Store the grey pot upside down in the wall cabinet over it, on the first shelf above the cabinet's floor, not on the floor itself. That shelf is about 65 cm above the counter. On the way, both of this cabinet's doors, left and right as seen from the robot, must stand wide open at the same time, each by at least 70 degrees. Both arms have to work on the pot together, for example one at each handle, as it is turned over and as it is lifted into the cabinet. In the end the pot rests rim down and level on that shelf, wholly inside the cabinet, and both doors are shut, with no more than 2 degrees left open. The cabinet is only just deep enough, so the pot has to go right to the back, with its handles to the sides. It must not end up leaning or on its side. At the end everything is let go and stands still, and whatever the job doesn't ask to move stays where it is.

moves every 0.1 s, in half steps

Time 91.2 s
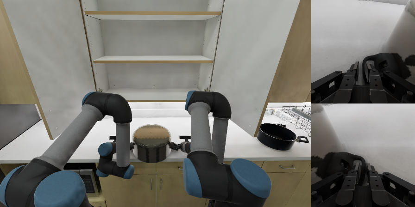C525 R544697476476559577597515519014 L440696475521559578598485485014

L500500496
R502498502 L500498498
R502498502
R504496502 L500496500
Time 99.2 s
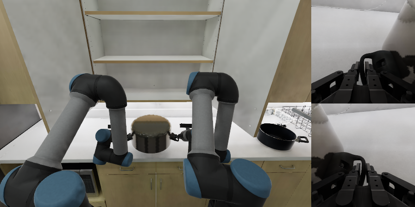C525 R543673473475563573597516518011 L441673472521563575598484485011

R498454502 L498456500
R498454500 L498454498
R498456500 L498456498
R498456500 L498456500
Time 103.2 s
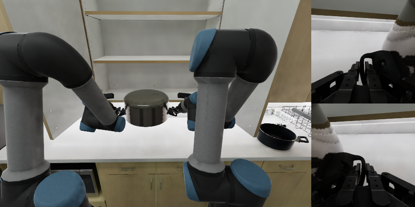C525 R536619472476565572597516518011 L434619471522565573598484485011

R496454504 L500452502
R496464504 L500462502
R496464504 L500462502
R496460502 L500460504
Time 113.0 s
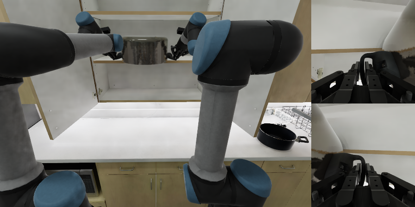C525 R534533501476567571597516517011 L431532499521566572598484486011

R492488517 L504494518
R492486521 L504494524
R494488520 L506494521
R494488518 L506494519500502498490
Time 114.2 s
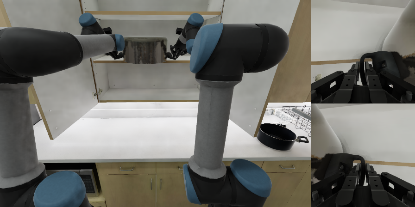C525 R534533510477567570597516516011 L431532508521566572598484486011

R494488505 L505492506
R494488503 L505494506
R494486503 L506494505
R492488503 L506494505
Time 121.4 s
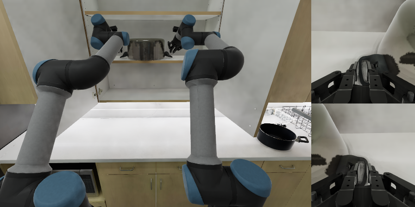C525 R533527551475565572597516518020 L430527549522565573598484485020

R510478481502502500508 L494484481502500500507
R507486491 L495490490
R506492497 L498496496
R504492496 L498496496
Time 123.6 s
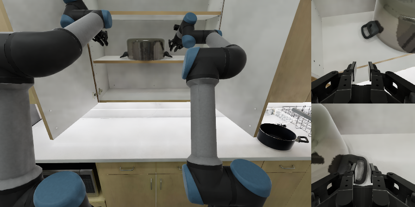C525 R534525549476565572597516518024 L415512501523573565596496471024

L462498270491522515500
L467516260491522513500
L475536255491524513500
L481556253491524511500
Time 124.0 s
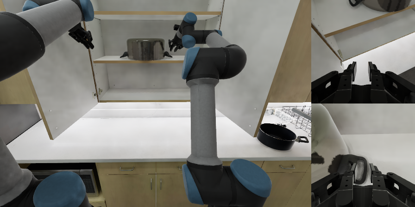C525 R534525549476565572597516518024 L409515457525578557591502458024

L491574258491524509500
L496590267493522507500
L503604279493522507500
L508612296493522507500
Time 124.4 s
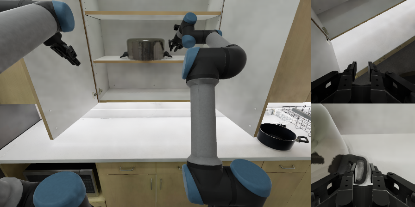C525 R534525549476565572597516518024 L409532415528582550584504446024

L514616319494520505500
L516616341494518503500
L516612365496516502500
L514602389496514502500
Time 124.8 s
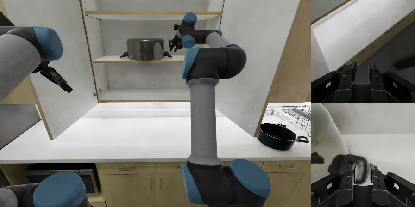C525 R534525549476565572597516518024 L411552387531584544577504437024

L514586413498512502500
L512566437498508502500
L507542462
L503520486
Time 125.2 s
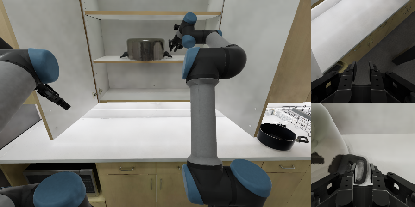C525 R534525549476565572597516518024 L413562376532585542574505433024

L500506498
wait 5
L498504502
L491504509500498496500
L478506520501494492500
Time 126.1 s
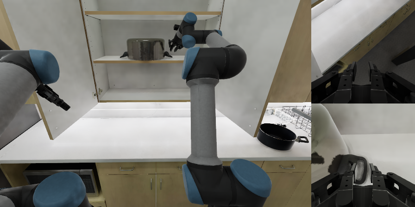C525 R534525549476565572597516518024 L412563377533584542575504434024

L461506533503490486500
L443508537508488483500
L424510540512484481500
L407512536516482481500
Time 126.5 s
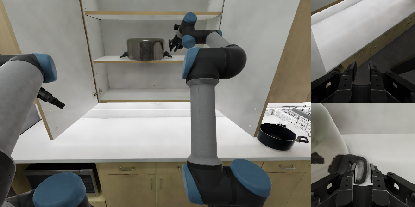C525 R534525549476565572597516518024 L401564383538578549580499440024

L389514529518478481500
L376516515522478482500
L369516501525476484500
L368516489527476488500
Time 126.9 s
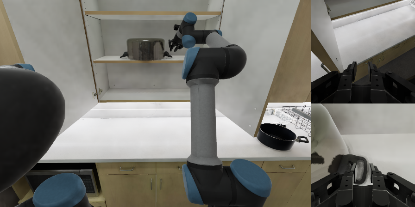C525 R534525549476565572597516518024 L379567386538566565588497452024

L378514477525476492500
L394514471520478496500
L418510469516484497500
L448508477512490499500
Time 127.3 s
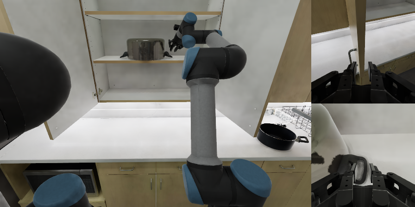C525 R534525549476565572597516518024 L361569381531556577593499463024

L477504490506496499500
L494500497
hold
hold
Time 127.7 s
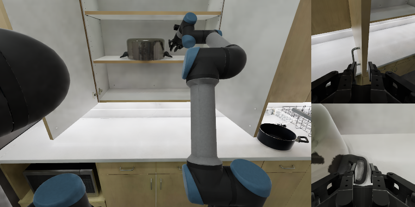C525 R534525549476565572597516518024 L360570380531554578593499464024

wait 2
R509498493500500498500
R536496475497502490500
R575492442494504479500
R613490405489504467500
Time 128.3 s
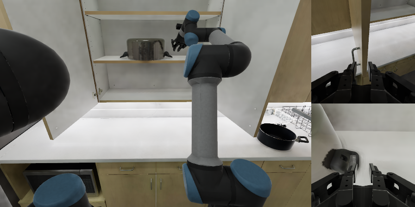C525 R543524542483568571598508516024 L359570380530554578593500464024

R640492366482504458500
R660498327474504450500
R669508288469504445500
R668520252461500442500
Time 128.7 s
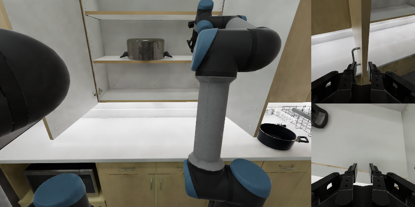C525 R572524510508580559597480515024 L359569380530554578593500464024

R659536221453496442500
R596528314467496463500
R585538303465494465500
R582550270455492464500
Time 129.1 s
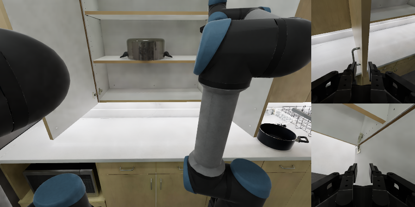C525 R592530470530587539588459525024 L359569380530554578593500464024

R570546297460494470500
R553550302458492474500
R545564285452490474500
R551590215435484468500
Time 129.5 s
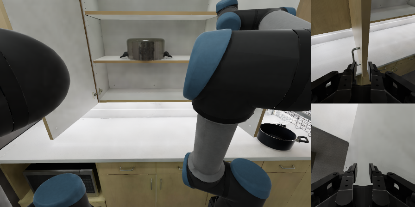C525 R603540427545588515577453544024 L359569380530554578593500464024

R532586248440486477500
R519584287445486483500
R509572330453488488500
R503558376462490493500
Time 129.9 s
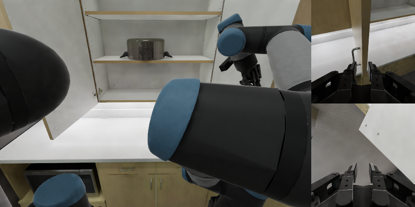C525 R606554390555583491567463564024 L359569380530554578593500464024

R500536426476496496500
R501518468490498499500
R501506494
hold
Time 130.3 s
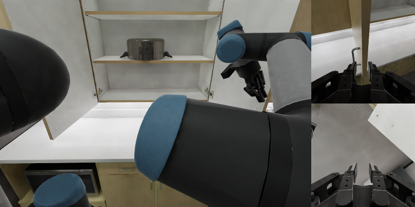C525 R607557383556582486566466567024 L359569380530554578593500464024

R498504500
R500504500
R500504500
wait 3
R502504500498500502500
R510512497495502508500
R521522492492502517500
R531532487490504525500
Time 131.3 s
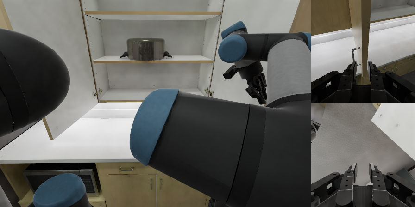C525 R609560382550585483569473568024 L359569380530554578593500464024

R540540483491504531500
R548544480493504536500
R554544477499502540500
R558542475505502541500
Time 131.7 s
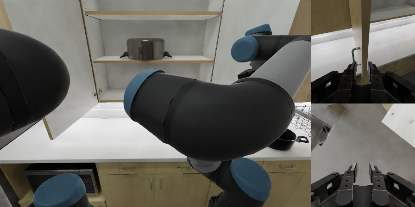C525 R617568379529593479574492567024 L359569380530554578593500464024

R561538473511502539500
R561534471515502533500
R559528471518502528500
R555522471520502522500
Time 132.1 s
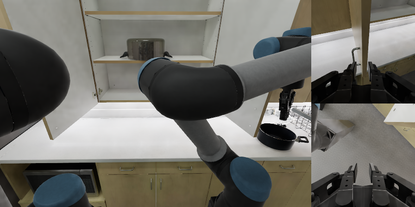C525 R628574374509599488575501566024 L359569380530554578593500464024

R548516474519500516500
R538510479517500510500
R525506486510500505500
R511502493
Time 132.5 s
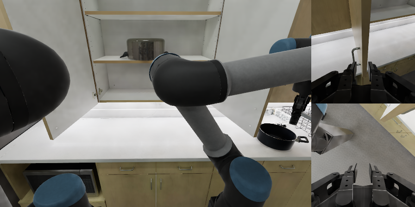C525 R634576370503600497575500566024 L359569380530554578593500464024

R504500498
hold
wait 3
R503496510505494508491 L497500512502504500492
R508496523509490517491 L492500523502510498492
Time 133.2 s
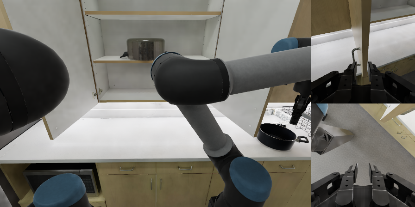C525 R635576371500600499574501567020 L359569381531554578593500463019

R509496531510486523492 L489502531504514498493
R509498531510486523500 L489502531504514496500
R509496531510484525500 L491504531504514496500
R509496533512484525500 L491502533502514496500
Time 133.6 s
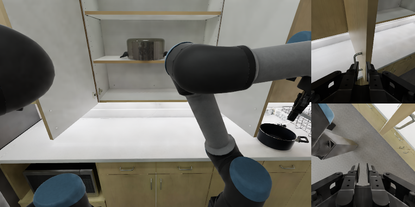C525 R636576377484599504567508574016 L357569386539551577589500455016

R509496533512484525500 L491502533502516496500
R507496533512484523500 L491502533504516496500
R509496531510484523500 L491504533504516496500
R507496531510484523500 L493504534504514496500
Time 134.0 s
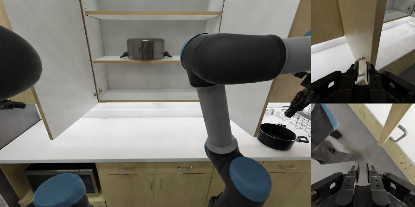C525 R638575382469595509558512581016 L355569392547548574585499447016

R507496533510484525500 L495504534504516496500
R507496533512484525500 L495504534504516496500
R507496533512484525500 L495504534504516496500
R507496533512486523500 L497504534502516496500
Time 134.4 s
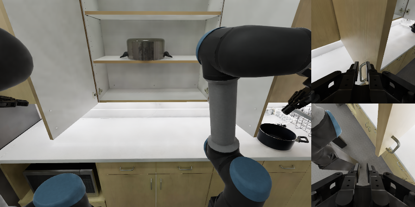C525 R639574388453588511547514587016 L354569398554545571579500439016

R505496531510486521500 L497504532502514496500
R505496531510486523500 L501504532504516496500
R505494531510484523500 L503504532504516496500
R506494529510486523500 L503504530504516496500
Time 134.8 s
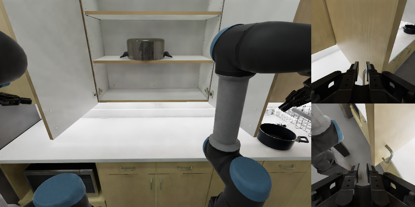C525 R640574394440579512537514592016 L354569403562543566573500432016

R506496529510484523500 L510504529502514496500
R505496531512484525500 L516504527504514496500
R505496531510484523500 L520504526502514496500
R503496530510486523500 L523504518502510496500
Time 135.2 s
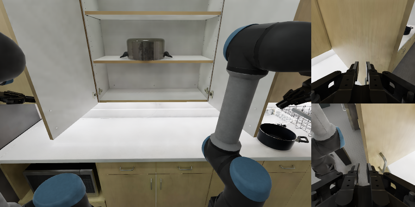C525 R641573399428569510526513596016 L357569408568540562567500426016

R503496530510484523500 L527504510500506498500
R503496530512484525500 L530504505
R501494530512484525500 L532502507498500500500
R499496532512484525500 L533502511498496500500
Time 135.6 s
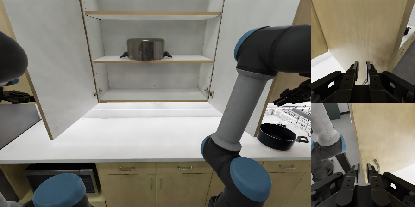C525 R641572404417556507515509598016 L361569409568540561567500425016

R498496528510486523500 L529502513
R496496528510486523500 L529502513498494502500
R492494527512484525500 L529502513498494502500
R490496525510484523500 L529502511496494502500
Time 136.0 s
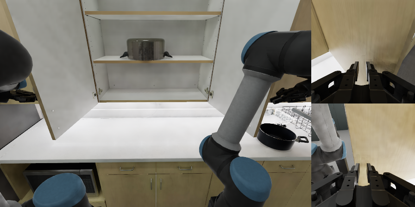C525 R640571409409542502504504600016 L366569411565541564570501428016

R482498519509490517500 L527502512496496500500
R477498512505496510500 L529502513496496502500
R473498512505496508500 L533502515498494502500
R475498510503496506500 L529502513498494502500
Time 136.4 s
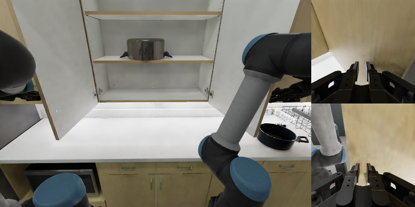C525 R637571411407536500500500600016 L371568414562543565572501431016

R475498516502500504500 L529502515498494500500
R476500520500504502500 L531502515496496502500
R474498524500506500500 L533504515496496502500
R474498524500506498500 L533504515496496502500
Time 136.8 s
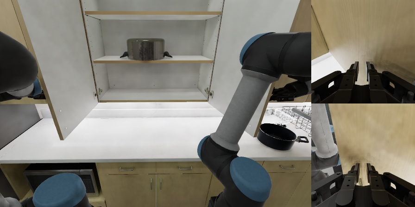C525 R633571415406535502502500600016 L375568417560545567574501433016

R474498526500506498500 L531504515496494502500
R474498526500506498500 L533502517496494502500
R474498524500506498500 L531502517496494502500
R474498524500506498500 L533502517496494502500
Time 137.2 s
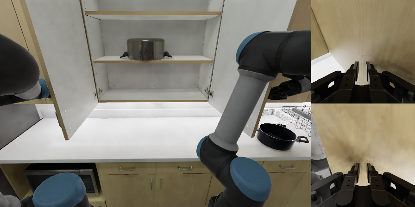C525 R628571419407535506506500600016 L381568420556547568577500436016

R483498515 L521504510
R483498517500504498500 L521504510
R480498518500506498500 L523504512498498500500
R474498524500508498500 L531504517496496502500
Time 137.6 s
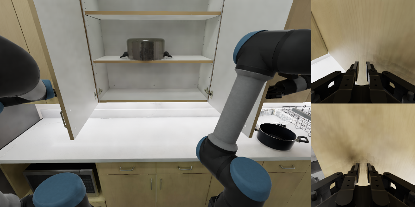C525 R625571423407536509509500600016 L384568422555548569578500438016

R476498524500506498500 L531504517496494502500
R476498524500506498500 L529502519496494502500
R476498524500506498500 L530502519498494500500
R474498524500508498500 L530502519496494502500
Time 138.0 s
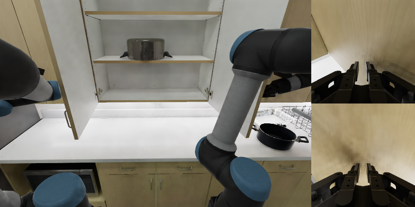C525 R621571427408537512513500599016 L389567426551549570581500441016

R474498524500506498500 L531504517496496502500
R481498516 L519504510
R483498515500504498500 L519504512498498500500
R480498518500506498500 L523504514498496500500
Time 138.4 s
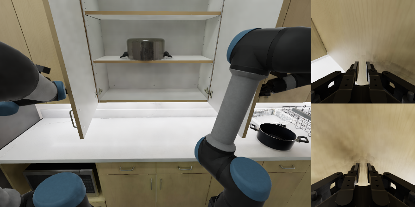C525 R618571431409538515517500599016 L393567428549551571582500443016

R474498524500506498500 L530504519496496502500
R474498524500506498500 L529504519496496502500
R474498524500506498500 L528502521496496502500
R474498524500508498500 L528502521498496502500
